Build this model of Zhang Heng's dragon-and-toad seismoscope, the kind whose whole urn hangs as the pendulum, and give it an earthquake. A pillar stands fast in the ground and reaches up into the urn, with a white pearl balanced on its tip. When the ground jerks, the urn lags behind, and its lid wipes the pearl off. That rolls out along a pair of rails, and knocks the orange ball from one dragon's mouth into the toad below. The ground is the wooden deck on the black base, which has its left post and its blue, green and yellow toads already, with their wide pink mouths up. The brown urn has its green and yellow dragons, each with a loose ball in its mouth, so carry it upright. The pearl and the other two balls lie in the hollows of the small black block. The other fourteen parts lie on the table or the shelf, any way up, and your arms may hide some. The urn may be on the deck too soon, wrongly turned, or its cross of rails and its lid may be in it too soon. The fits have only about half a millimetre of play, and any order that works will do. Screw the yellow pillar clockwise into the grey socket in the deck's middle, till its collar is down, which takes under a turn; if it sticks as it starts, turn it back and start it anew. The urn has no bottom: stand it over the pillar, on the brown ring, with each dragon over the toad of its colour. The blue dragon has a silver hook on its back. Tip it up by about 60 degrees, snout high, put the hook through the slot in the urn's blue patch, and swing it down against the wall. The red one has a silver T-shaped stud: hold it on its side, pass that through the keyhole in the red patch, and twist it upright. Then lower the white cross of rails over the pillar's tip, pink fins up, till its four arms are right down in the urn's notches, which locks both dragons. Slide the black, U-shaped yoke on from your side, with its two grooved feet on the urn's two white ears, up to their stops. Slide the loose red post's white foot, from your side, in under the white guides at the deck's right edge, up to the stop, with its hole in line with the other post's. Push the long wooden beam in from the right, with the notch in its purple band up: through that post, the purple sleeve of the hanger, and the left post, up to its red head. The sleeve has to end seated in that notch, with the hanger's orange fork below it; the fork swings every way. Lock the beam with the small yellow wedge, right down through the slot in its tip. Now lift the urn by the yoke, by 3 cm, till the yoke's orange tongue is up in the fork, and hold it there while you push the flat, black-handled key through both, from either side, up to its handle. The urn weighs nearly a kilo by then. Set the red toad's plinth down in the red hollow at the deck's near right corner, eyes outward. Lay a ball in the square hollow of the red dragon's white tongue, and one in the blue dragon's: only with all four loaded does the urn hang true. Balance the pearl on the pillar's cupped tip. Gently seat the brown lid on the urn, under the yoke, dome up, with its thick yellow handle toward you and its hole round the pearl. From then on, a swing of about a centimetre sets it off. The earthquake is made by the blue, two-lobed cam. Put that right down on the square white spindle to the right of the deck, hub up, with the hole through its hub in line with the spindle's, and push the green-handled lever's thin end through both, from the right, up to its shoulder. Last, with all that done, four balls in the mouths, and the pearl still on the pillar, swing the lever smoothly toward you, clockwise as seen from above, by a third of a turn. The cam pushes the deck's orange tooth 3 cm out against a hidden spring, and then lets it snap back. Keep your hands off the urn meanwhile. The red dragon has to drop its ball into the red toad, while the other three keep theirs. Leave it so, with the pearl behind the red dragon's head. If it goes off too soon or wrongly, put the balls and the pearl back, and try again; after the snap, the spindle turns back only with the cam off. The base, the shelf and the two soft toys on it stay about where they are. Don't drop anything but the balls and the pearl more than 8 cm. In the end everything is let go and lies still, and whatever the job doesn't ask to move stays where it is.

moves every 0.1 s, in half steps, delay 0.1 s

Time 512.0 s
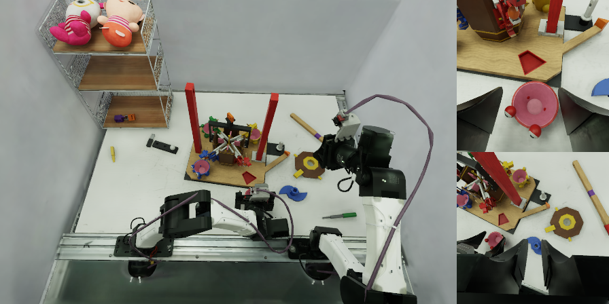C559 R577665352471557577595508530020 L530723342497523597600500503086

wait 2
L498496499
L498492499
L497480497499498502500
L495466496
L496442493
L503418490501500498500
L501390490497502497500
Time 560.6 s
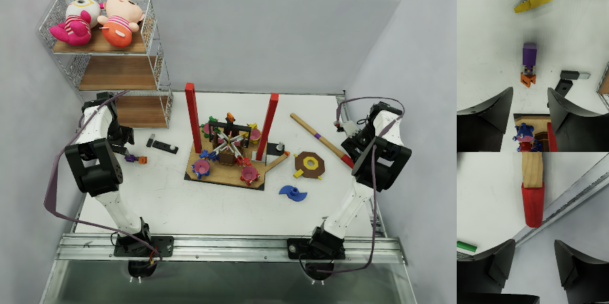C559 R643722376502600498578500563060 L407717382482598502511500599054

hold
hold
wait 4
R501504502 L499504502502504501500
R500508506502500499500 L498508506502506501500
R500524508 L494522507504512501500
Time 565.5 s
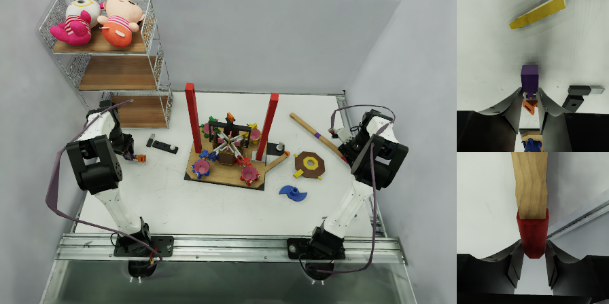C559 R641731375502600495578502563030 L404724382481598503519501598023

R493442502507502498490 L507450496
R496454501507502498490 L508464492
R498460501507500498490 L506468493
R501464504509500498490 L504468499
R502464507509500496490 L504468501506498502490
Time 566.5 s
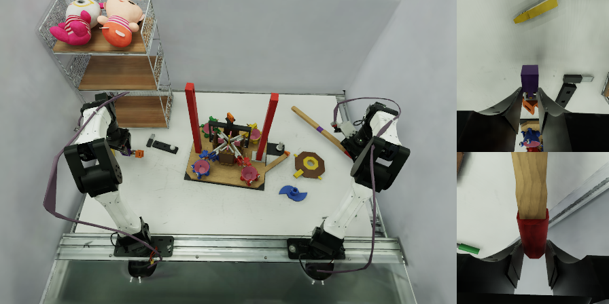C559 R641722376503600499578498563030 L404717381480598504518500598023

R498510499 L502506501
R498510499 L502506501
R498510499 L500506500
R498510499 L500506500
R498510499 L500506500
R498510499 L500506500
R498510499 L499506502
R498508499 L500506500
R498508499 L500506500
R489504501503498505490 L503498505504506501490
R481498503504496509490 L506488510509510505490
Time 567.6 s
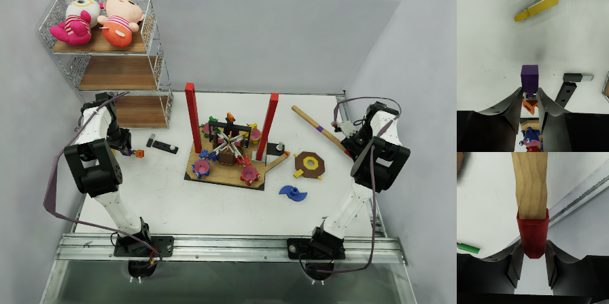C559 R641722376503600499578498563030 L405717381480598504518500598023

R459474513518488516490 L518456516524522509490
R442450523532482519490 L530424519537534515490
R437408538559474519490 L546380513554546522490
R447366556586470512490 L555348511567554527490
R475334566608468499490 L560340500572558531490
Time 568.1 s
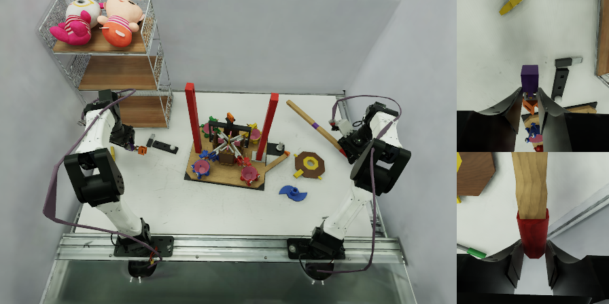C559 R632716378491599514573496568030 L412704383476593527536482592023

R501324571618470487490 L560344494574560533490
R536328564618474473490 L560356494572558539490
R560334559613478461490 L561364498572558545490
R570334545608482449490 L573372514575558552490
R574322533604484440490 L580376527577554559490
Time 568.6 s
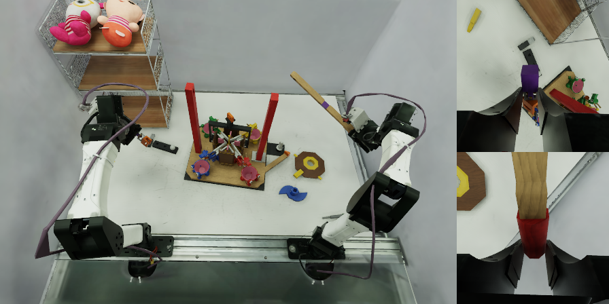C559 R634690383496573568562448559030 L427676378479566572571459558023

R565308512600484433490 L590378534579550560490
R557294495598486426490 L600378536581546558490
R538292475592486418490 L600370520583538551490
R522296458587488414490 L601362503588530543490
R503320451573492419490 L591352474590522534490
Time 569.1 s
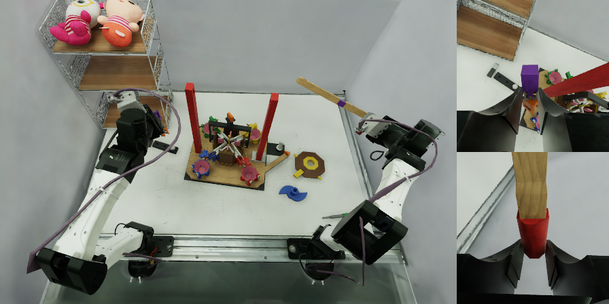C559 R643664379511531594534410526030 L451660379498526597595471510023

R492340448560496426490 L582346452591518524490
R477380462545498442490 L569354438586510512490
R472412473533500457490 L560364434578504503490
R477442485522502473490 L567396453562494503490
R486458492516504482490 L577426472544488506490
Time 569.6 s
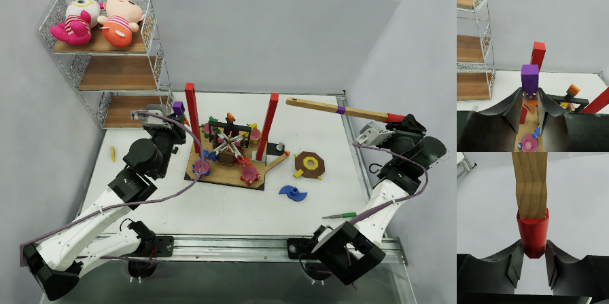C559 R640648372513505599507400504030 L472639366516482597597483481023

R492468498513504485490 L593462501528484510490
R501472496510506486490 L609492520516484517490
R506474493510506488490 L601500541510486517490
R508472492510508488490 L586484549511490511490
R508474492509508490490 L549464555515490500490
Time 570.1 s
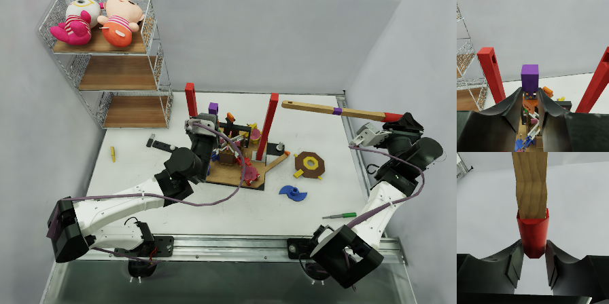C559 R638647372511504599505400503030 L498644370519481596598502481023

R508474492509508490490 L531458559514492494490
R506476493509506490490 L513476558512494493490
R504480495508504492490 L505490555510496493490
R503486497505502495490 L502496544510500493490
R502492499 L504494538510502493490
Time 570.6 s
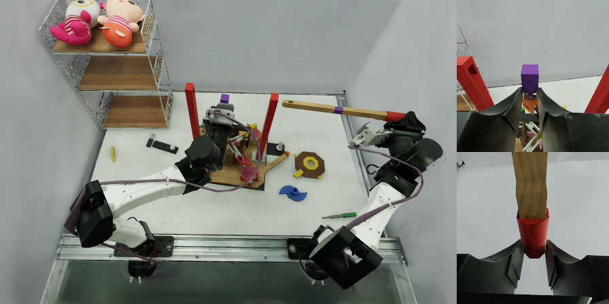C559 R638644371513499599501400499030 L503646380514479597599504487023

L504490530511504491490
L502486523511504491490
L500480515509504490490
L499478510509504490490
L500478508509504490490
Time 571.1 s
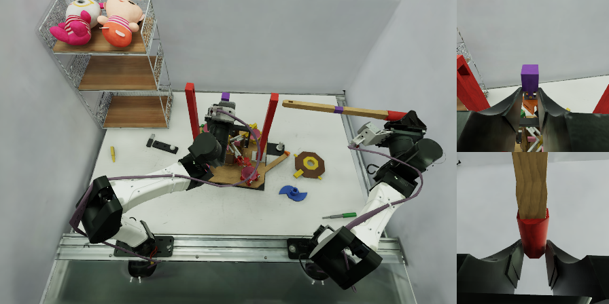C559 R638644371514498599500400498030 L503648383514479597599505486023

L500478508509504490490
L498478508509502490490
L498478508509502490490
L498482506507502491490
L501486504505502495490
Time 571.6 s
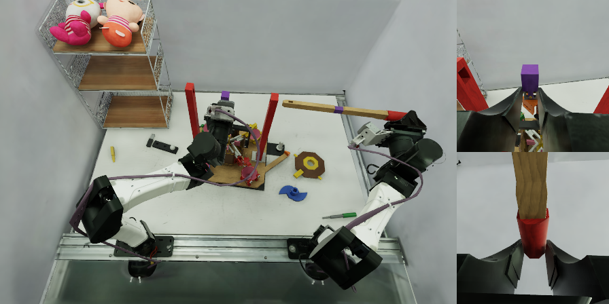C559 R638644371514498599500400498030 L503646384514476596599502486023

L502490501
L502494501
hold
hold
hold
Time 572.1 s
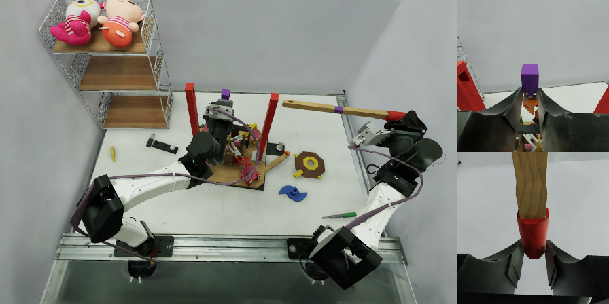C559 R638644371514498599500400498030 L503645384515474595599501485023

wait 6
R500500500
R498502499
R496500501
R494500500500502500490
R490500499
R487500501
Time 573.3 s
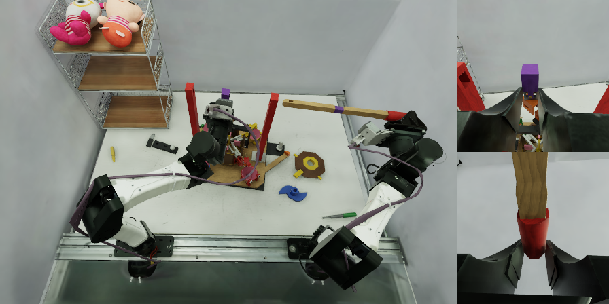C559 R638644371514499599501400499030 L503645384515474595599501485023

R484498500
R486496498
R487496496
R490498497
R490498497
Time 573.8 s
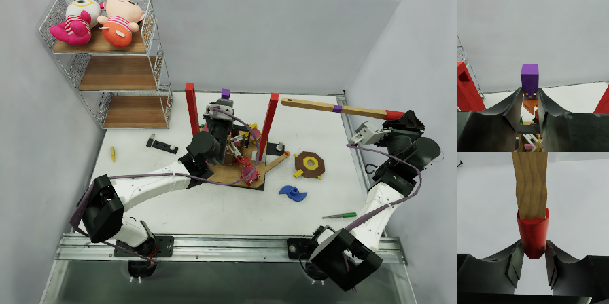C559 R637644372514499599501400499030 L503645384515474596599501485023

R492498498
R492498498
R492498498
R494502498
R498506499
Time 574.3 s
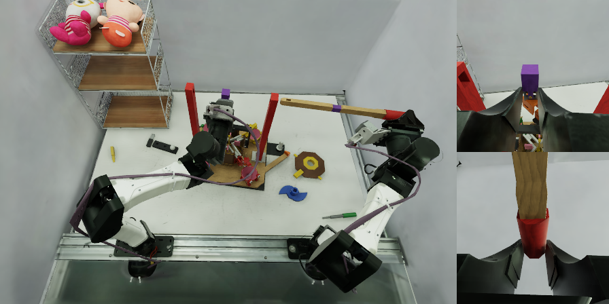C559 R636642371514498599500400498030 L503645384515474596599501485023

R502508501
R502510501
R502510501
R502510501
R502508501
R502504501
hold
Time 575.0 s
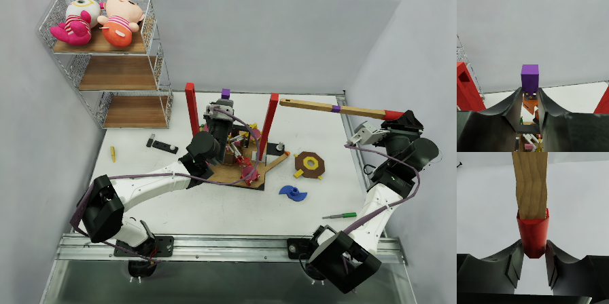C559 R636643371514499599501400499030 L503645384515474596599501485023

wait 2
R500502500
hold
R498502501498500499490
hold
R496498501
R496496501
R496496501
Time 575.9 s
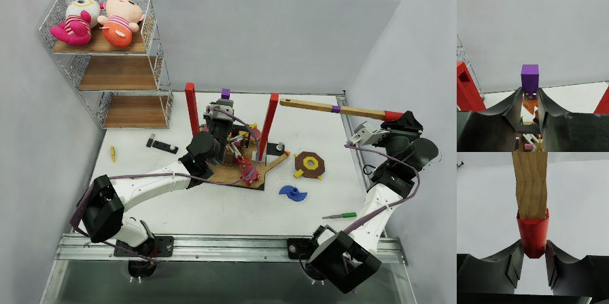C559 R636644371515500599502400499030 L503645384515475596599501485023

R496494501
R496492501
R496492501
R496492501
R498492499
R498490499
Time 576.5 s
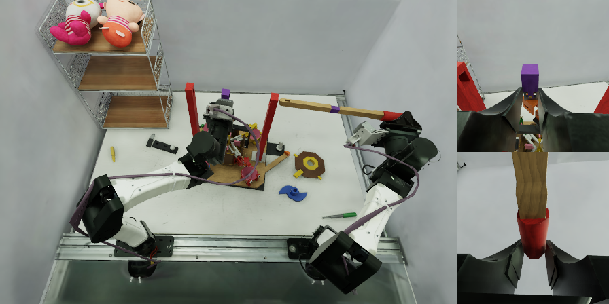C559 R635645372514500599502400500030 L503645384515475596599501485023

R501490498
R501490498
R499490498
R498490499
R498492499
R500494500
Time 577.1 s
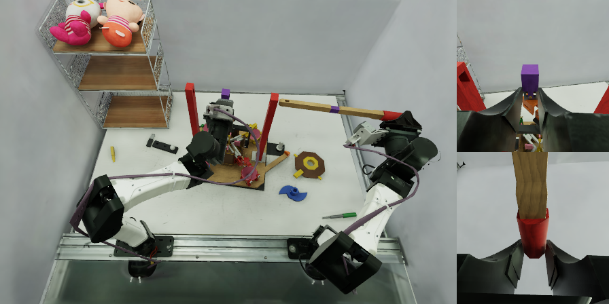C559 R635644372514500599501400500030 L503645384515475596599501485023

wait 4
R500500500
R498502501
R496504501
R491504502
R487506501
R487508501
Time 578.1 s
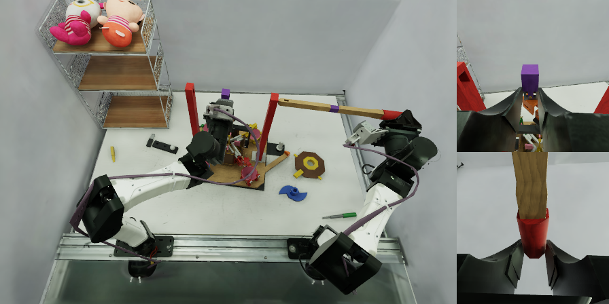C559 R634643372514499599500400499030 L503645384515475596599501485023

R487510501
R489516501
R489518503
R491520504
R491522504496500505490
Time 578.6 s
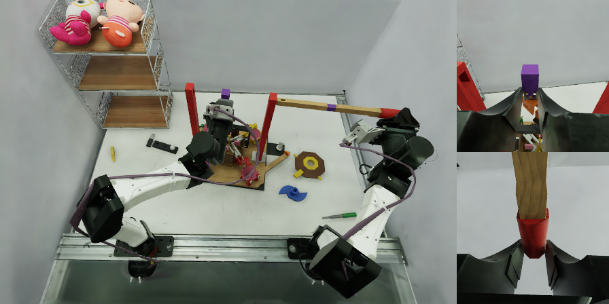C559 R632641372514497599498400498030 L503645384515475596599501485023

R495524503496500505490
R498524501496500505490
R499526502496500507490
R499526502496500507490
R499526502496498507490
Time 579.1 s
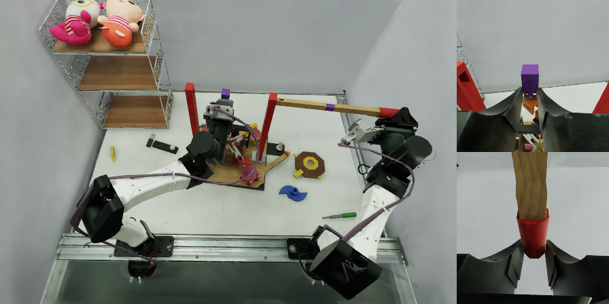C559 R631641372515497599497400498030 L503645384515475596599501485023

R499524502496500507490
R500520500496500505490
R500512500
R500504500
hold
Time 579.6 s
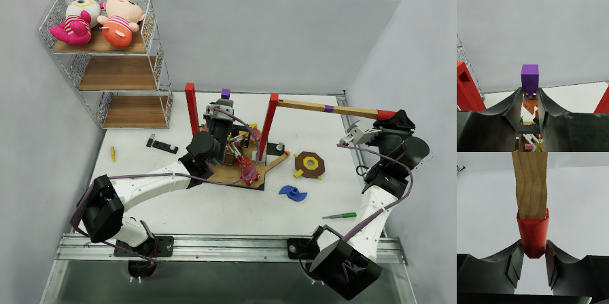C559 R631644372514500599500400500030 L503645384515475596599501485023

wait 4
R496498501
R494498500
R489498501
R487498501
R485500500
R485502500
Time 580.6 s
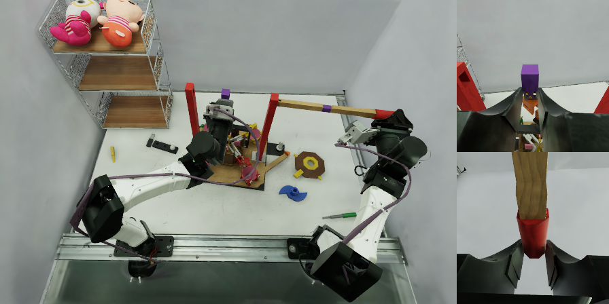C559 R629644373514499599500400499030 L503645384515475596599501485023

R485504500
R485506502499504502490
R479506502
R476506504
R470506502
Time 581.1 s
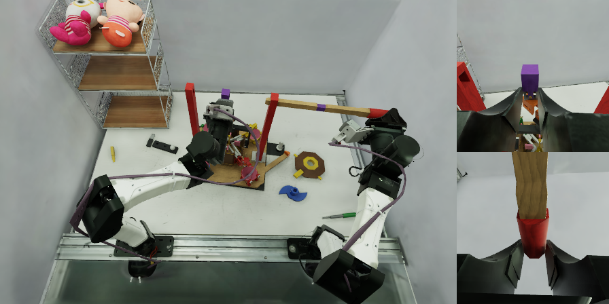C559 R624644374514499599500400499030 L503645384515475596599501485023

R466504503499506502490
R462504502499506502490
R464502502500506500490
R466504503500508500490
R466502503500508500490
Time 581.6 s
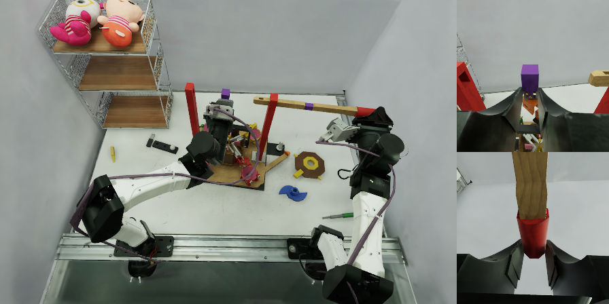C559 R614644375513500599500400499030 L503645384515475596599501485023

R466502503500508500490
R468500501500508500490
R468500501502508501490
R468498501502508501490
R468498503502506501490
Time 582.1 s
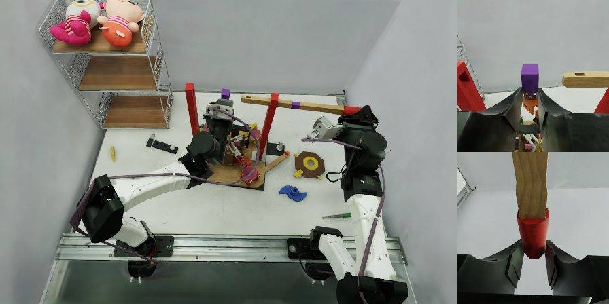C559 R604644376513501599500400501030 L503645384515475596599501485023

R470496502504506501490
R479496502
R484496504502504501490
R495496503
R501496502
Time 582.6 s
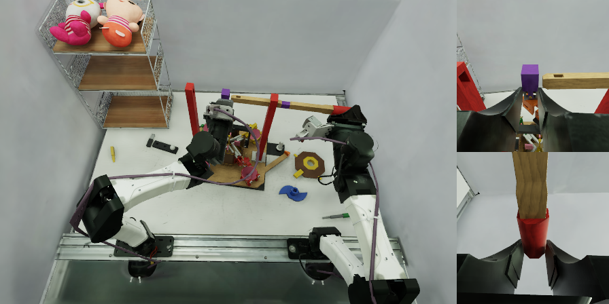C559 R599644376513501599501400501030 L503645384515475596599501485023

R503496505
R501494504
R501494504
R501494504
R501494504
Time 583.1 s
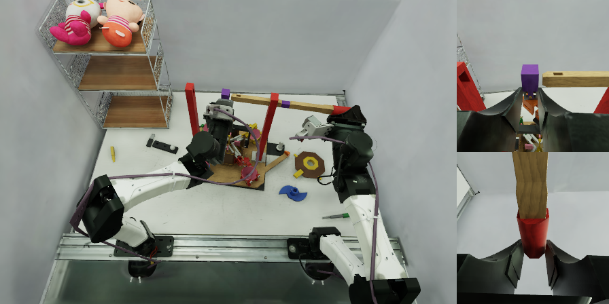C559 R599645376514501599501400501030 L503645384515475596599501485023

R501492504
R501492502
R502492501
R501492498
R501492498
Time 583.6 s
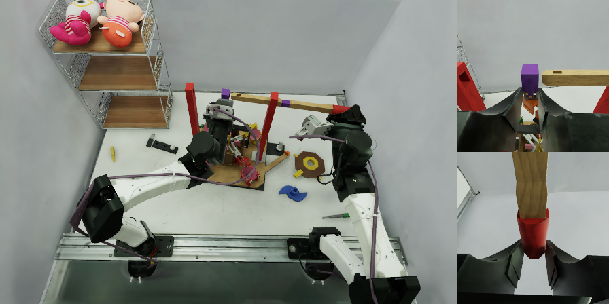C559 R599645377514501599501400501030 L503645384515475596599501485023

R501492498
R501492498
R501492498
R497492497
R494492498
R490492499
R485494500
R483494501
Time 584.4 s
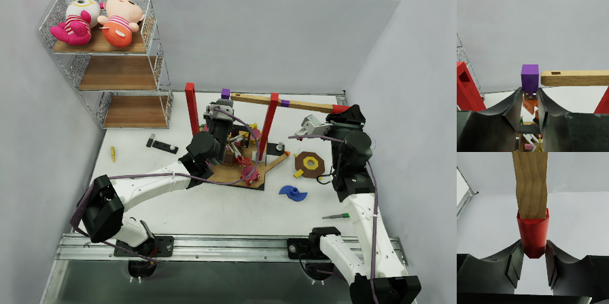C559 R598644377514500599500400500030 L503645384515475596599501485023

R483496501
R487496503
R491496502
R493498502
R495498503
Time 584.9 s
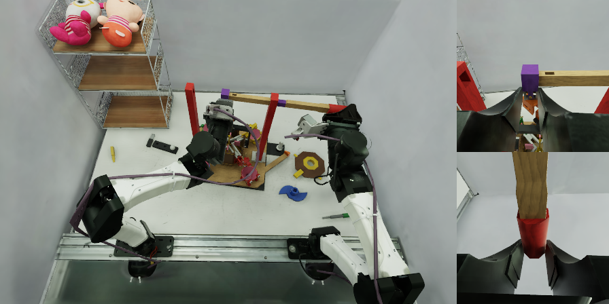C559 R596644377515500599500400500030 L503645384514475596599501486023

R496498501
hold
hold
hold
hold
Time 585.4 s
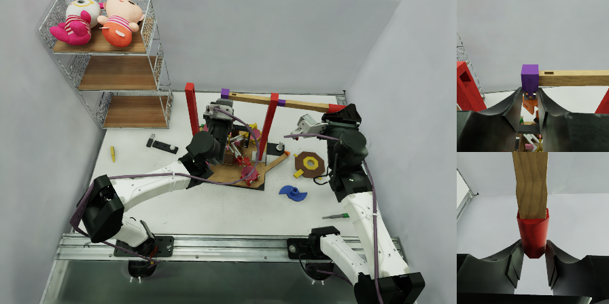C559 R595644377515500599500400500030 L503645384514475596599501486023

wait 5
R496500501
R494500500 L502502501
R487500501
R485500502
R482498503
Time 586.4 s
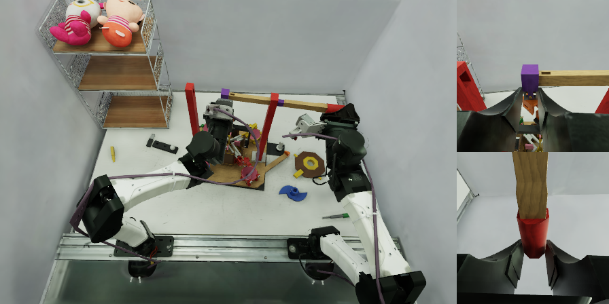C559 R593644377515500599500400500030 L503645384514475596599501486023

R482498503
R483498501
R483498501
R485498502
R485496502
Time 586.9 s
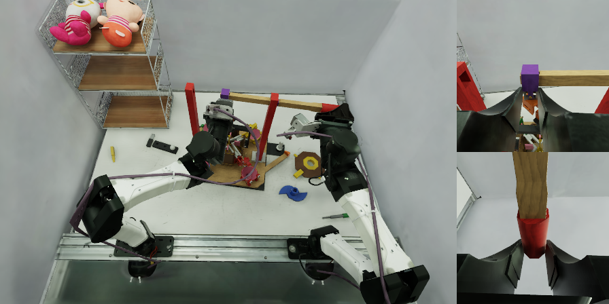C559 R590644378515501599500400501030 L503645384515475596599501485023

R489496503
R491496502
R496496501
R498496499
hold
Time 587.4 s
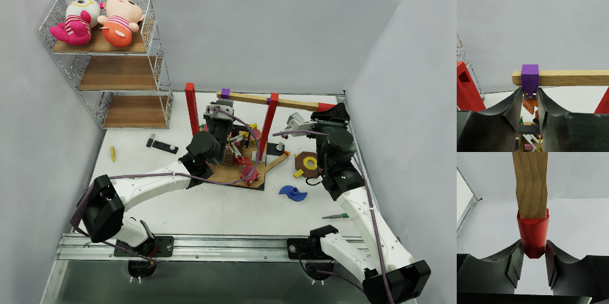C559 R588644378514501599500400501030 L503645384515474596599501485023

hold
hold
hold
hold
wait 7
L500500500
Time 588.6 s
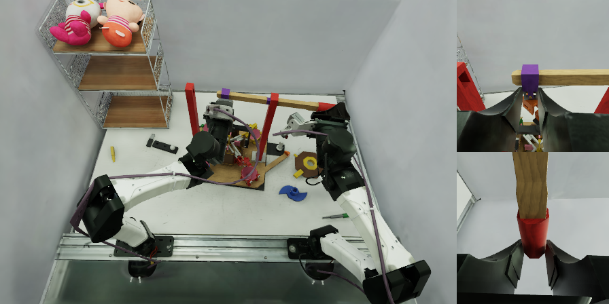C559 R588644378514500599500400500030 L503645384515474595599501485023

L500500500500500500532
L500500500500500500532
L500500500500500500529
hold
hold
hold
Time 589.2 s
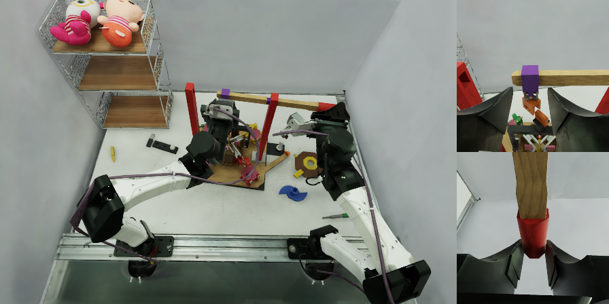C559 R588644378514500599500400500030 L503645384515474595599501485054

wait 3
L501500498
hold
L497502489
L495504480
L495512465496502491500
L494516455493506479500
L492508454484512452477
L489498464477518427478
L482490482468520406484
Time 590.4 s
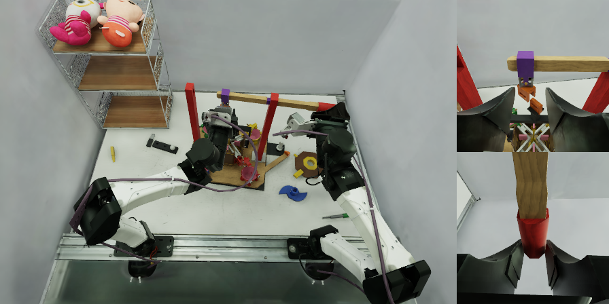C559 R588644378514500599500400500030 L504647379517476596597487480032

L481494493463522396500
L481502501458522392500
L479502507456520390500
L479494502457520388500
L478484498457518386500
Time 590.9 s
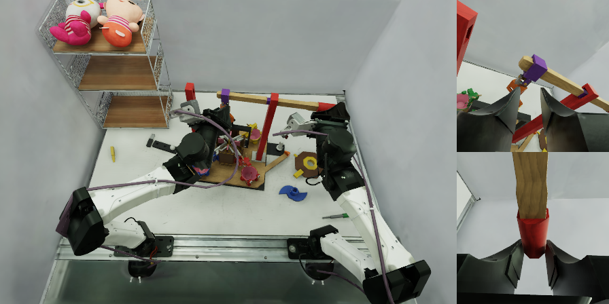C559 R588644378514500599500400500030 L500647379515487598568430480031

L473472499459514387500
L469462500463510388500
L474470509469506404500
L482482518475504420500
L492494521482502445500
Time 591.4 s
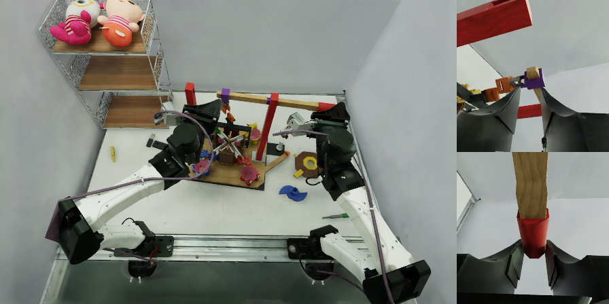C559 R588644378514500599500400500030 L495644381515497599515401495031

L498498520488500463500
L502498515491500479500
L502494509495498488500
L497486503498498491500
L493482502500498494500
